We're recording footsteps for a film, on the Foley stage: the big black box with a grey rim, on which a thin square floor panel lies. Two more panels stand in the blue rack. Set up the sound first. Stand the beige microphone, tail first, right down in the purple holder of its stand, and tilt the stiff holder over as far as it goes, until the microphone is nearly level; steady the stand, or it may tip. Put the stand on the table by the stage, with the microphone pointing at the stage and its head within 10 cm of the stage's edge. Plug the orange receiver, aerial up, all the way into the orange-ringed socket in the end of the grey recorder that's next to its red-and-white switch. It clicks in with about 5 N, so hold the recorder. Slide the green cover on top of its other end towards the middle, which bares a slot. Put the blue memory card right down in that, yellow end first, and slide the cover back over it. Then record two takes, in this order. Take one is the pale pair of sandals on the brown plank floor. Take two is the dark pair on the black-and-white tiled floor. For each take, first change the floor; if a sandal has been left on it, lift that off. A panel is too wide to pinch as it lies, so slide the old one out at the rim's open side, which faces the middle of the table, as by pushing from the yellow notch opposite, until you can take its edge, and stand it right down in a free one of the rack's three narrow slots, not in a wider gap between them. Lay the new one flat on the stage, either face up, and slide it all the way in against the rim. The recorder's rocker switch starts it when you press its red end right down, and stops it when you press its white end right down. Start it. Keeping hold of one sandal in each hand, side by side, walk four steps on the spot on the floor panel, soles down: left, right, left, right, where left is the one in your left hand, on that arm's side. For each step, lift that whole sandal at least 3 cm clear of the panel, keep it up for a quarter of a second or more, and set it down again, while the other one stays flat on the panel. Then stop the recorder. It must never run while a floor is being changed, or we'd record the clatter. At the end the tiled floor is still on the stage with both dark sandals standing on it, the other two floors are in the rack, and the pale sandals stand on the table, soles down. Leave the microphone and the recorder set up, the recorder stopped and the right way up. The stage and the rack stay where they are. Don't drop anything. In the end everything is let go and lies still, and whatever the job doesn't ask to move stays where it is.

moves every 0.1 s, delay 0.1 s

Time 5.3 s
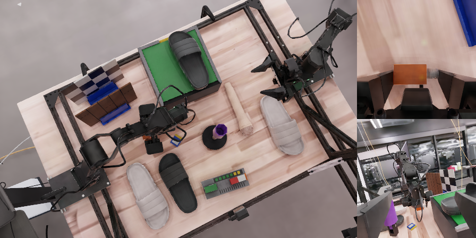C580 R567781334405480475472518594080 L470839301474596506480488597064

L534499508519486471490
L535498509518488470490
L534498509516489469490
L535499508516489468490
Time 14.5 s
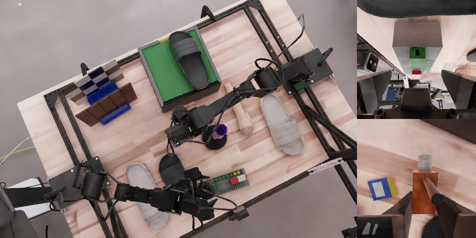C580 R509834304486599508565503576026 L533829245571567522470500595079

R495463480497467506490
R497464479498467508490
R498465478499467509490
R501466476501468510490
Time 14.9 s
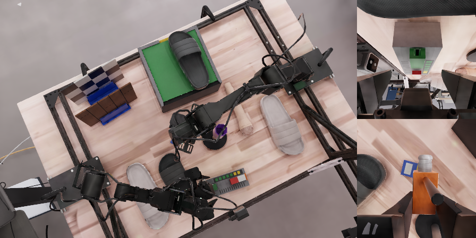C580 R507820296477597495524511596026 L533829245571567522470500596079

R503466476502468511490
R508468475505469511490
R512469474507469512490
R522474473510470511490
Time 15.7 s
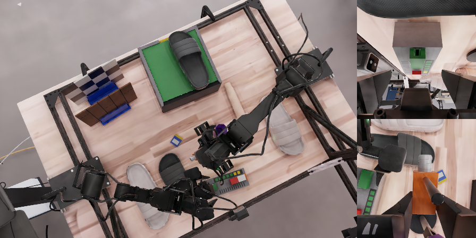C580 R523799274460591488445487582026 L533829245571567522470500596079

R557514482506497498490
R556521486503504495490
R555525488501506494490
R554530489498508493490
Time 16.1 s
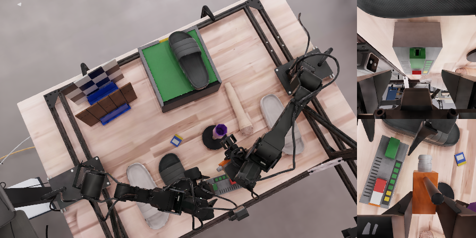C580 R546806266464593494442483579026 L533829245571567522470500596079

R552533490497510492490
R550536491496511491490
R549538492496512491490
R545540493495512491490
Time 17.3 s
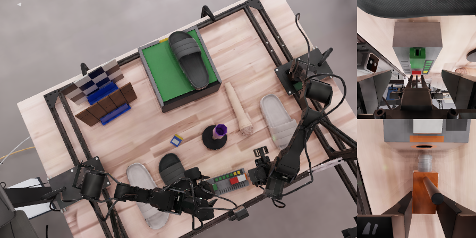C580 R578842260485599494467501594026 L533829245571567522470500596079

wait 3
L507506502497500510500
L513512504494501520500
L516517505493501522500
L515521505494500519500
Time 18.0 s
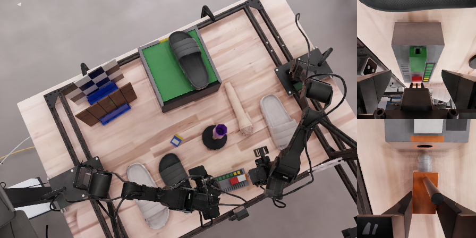C580 R579842260485599494467501594026 L536832246559579518470500596079

L514520504497500510500
L511519504499500503500
L505512502500500500476
L502503501500500500476
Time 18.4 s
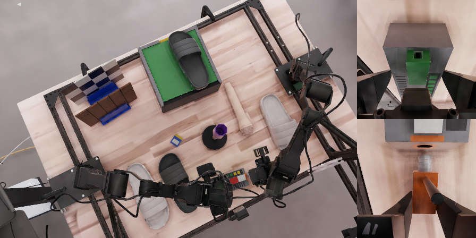C580 R579842260485599494467501594026 L541840248548586515470500595075

L500500500500500500485
L500500500500500500486
L500500500500500500486
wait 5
R498500499
R496500499499499500490
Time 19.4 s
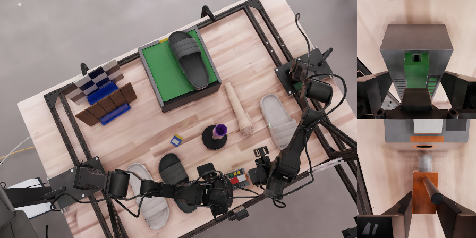C580 R579842260485599494467501594026 L541841248548586515470500595070

R496500499
R497501499499499501490
R497501499
R497502499500498501490
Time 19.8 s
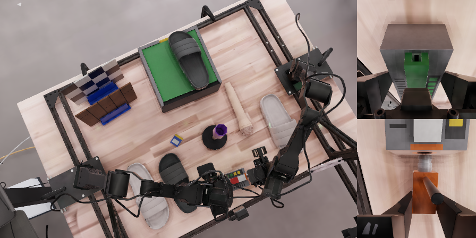C580 R577842259484598492466502594026 L541841248548586515470500595070

R497501500
R497500499
R497500499
R496500498
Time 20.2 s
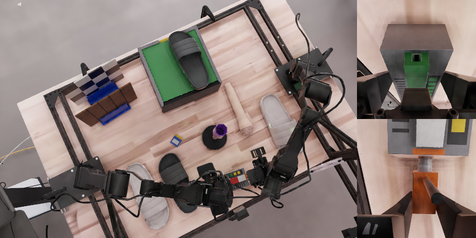C580 R576842259484598492464502593026 L541841248548586515470500595070

R496500499
R497500499
R497500499
R498500499
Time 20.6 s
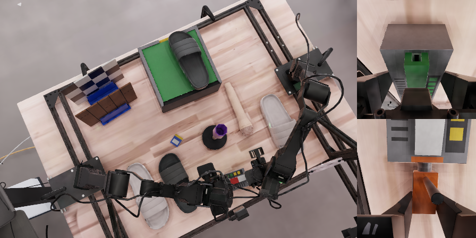C580 R574842258484598492464502593026 L541841248548586515470500595070

R497500499
R497501499
R496501499
R496500498
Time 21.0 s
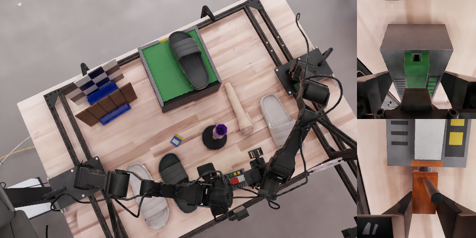C580 R574842258484598492464502593026 L541841248548586515470500596070

R495500499
R495500499
R497501499
R496500498
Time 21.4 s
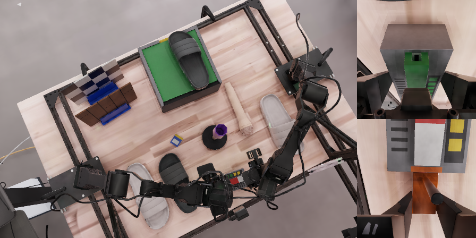C580 R572842258484598492464502593026 L541841247548587515471500596070

R496500499
R495501499
R494501498
R500500500
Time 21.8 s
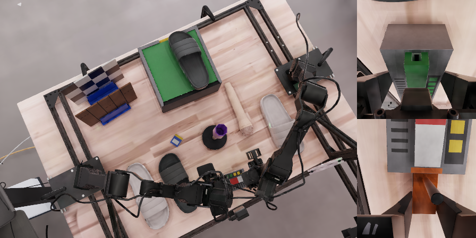C580 R572842257485599492464502593026 L541841247548587515471500596070

R500500500
R498501500
R498500500
hold
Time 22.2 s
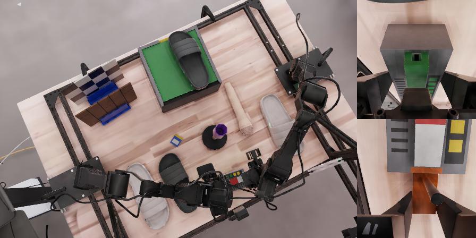C580 R572842257485599492464502593026 L541841247548587515471500596070

R500500501 L501500501500500500514
R501500501 L501500501500500500510
L501499501500499500509
hold
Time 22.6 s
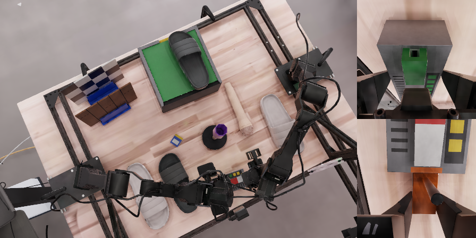C580 R572842257484598492464502593026 L542840248548586515470500595079

L496491498500500500500
L494481498501500498500
L491477497
L490478495
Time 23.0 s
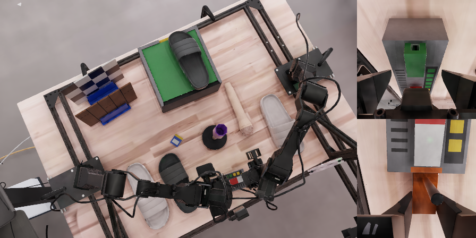C580 R572842257484598492464502593026 L540836247549586515471500596079

L488488496500499501469
L487496496500499501469
L486501495499500502470
L485502495499500502486
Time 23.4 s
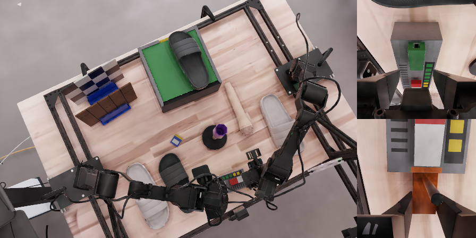C580 R572842257484598492464502593026 L536831245549586516470499595049

L491504496499500501493
L495509498
L499506499500500500477
L499502500500500500477
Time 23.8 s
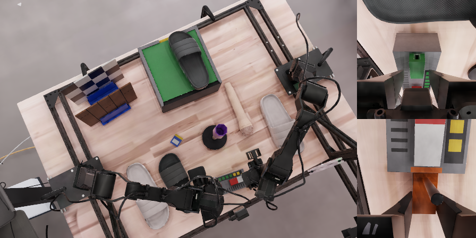C580 R572842257484598492464502593026 L532833244548587515470500595034

L500499500500500500486
L499500500500500501494
L500500500500500500494
L500499500500500500493
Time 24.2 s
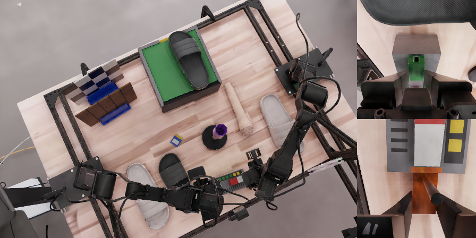C580 R572842257484598492464502593026 L532834244548587515470500595022

L508499502
L517499505
L522499507
L522499508
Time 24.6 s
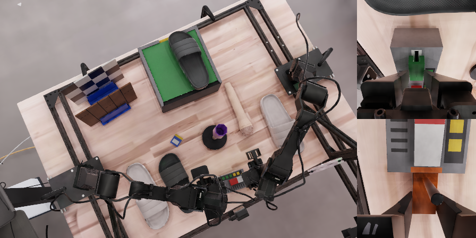C580 R572842257484598492464502593026 L535834245547587515470500595022

L520500508
L518500507
L510500503500500500504
L504499501500500500490
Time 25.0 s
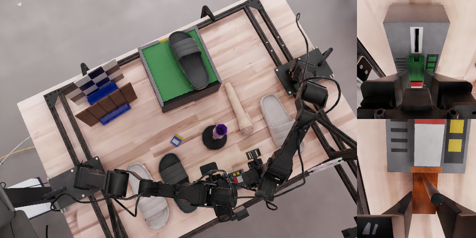C580 R572842257484598492464502593026 L544834248547587515470500595022

hold
L500500501500500500504
hold
L500500500500500500490
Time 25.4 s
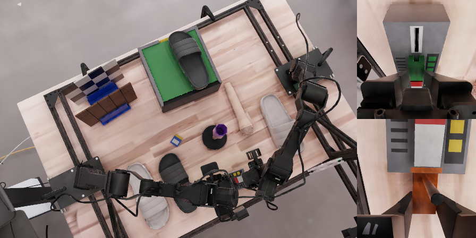C580 R572842257484598492464502593026 L544834248547587515470500595022

R500500500500500499519 L500501500500500500514
R500500499500500499519 L501500500500500500515
R500500500500500500517 L501500500500500500511
hold
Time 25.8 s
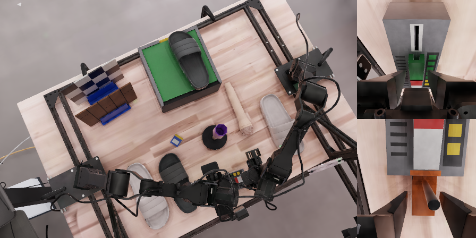C580 R571842257484598492464502593042 L544833248547587515470500595035

R506487502 L495487500500499500500
R510473503 L491474501500498501500
R500464499497499510500 L474473511495488505508
R488463496494499521500 L459480520490478509508
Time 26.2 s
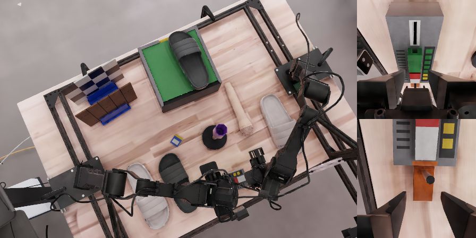C580 R573837258484598492464502593044 L543829248547587515469500595036

R475471492492501529500 L449490526489472512509
R469480490492503531500 L449493526490471512505
R466488489491505531500 L454496524492473511500
R467491490490507531500 L459498521493475510500
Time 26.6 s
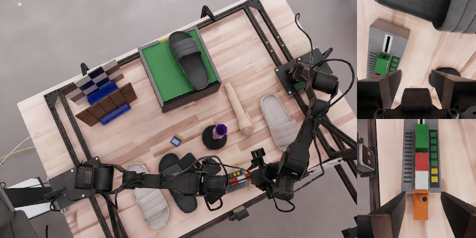C580 R564825254447583483466498594044 L522822259526595517434504575047

R474494492492507524500 L471499516495481507500
R481497495494506518500 L480499511497487505500
R490499497497503509500 L491499504499494502500
R496500500499501503500 L497500501
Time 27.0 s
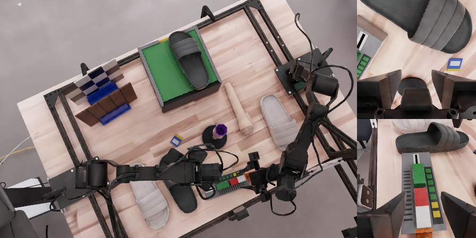C580 R555822251423560480474498596044 L511822265513598517418501557047

hold
hold
hold
hold
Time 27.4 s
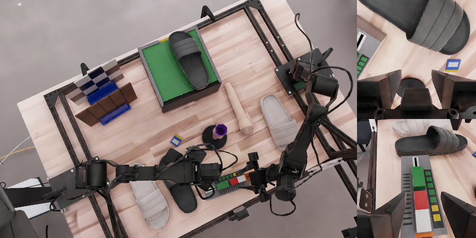C580 R555823251422559480474498597044 L511822265512598517418501557047

L495505509
L491510519500500501500
L486515529
L484518533
L483520535
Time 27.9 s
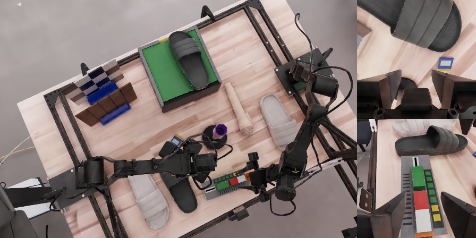C580 R555823251422559480474498597044 L507826273512598517417500556047

L483520534
L485522532
L486524531
L490525521
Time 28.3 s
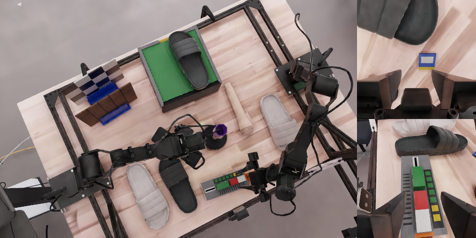C580 R555823251422559480474498597044 L500834286512598517417500556047

L495525511
L499521503
L500519500
L500511499
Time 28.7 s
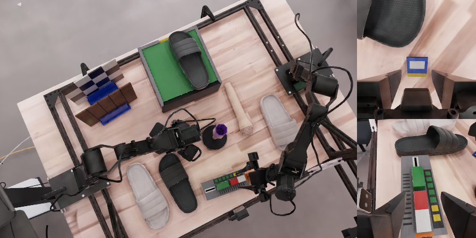C580 R555823251422559480474498597044 L498843291512598516417501556047

L500504499
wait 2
L500502500
L500503500
L500504500
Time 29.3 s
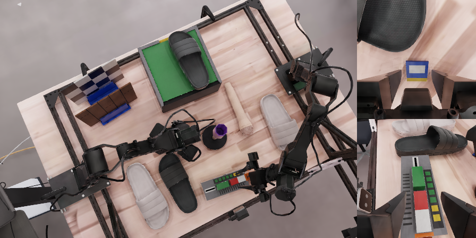C580 R555823251422559480474498597044 L498846290512598516417501556047

L500505500
L500504500
L500504500
L500505500
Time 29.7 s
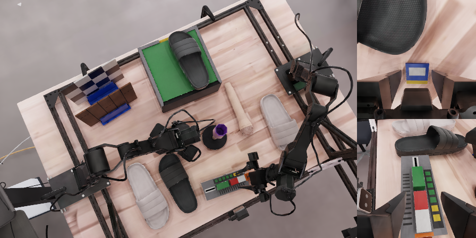C580 R555823251422559480474498597044 L498847290512598516417501556047

L500505500
L500500500
L500500500
L499501500
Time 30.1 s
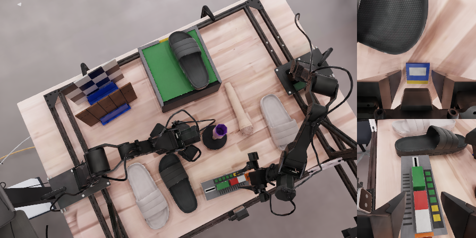C580 R555823251422559480474498597044 L499847291512598517417501556047

hold
hold
L500501500500500500494
L500501500500500500494
L499501499500500500488
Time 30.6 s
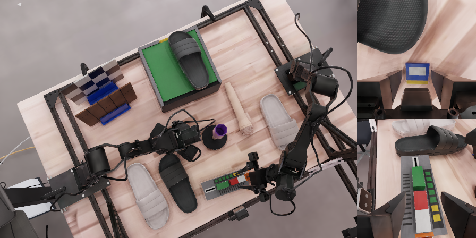C580 R555823251422559480474498597044 L498847291512598517417501556044

L499501499500500500488
L500500500500500500488
L500501499500500500488
L500500500500500500494
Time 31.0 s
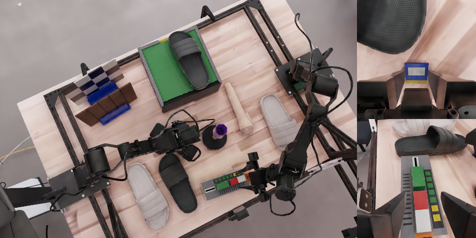C580 R555823251422559480474498597044 L498847291512598517417500556035

L500500499500500500494
L500500500500500500494
L500500500500500500504
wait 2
L503496504
L506492508
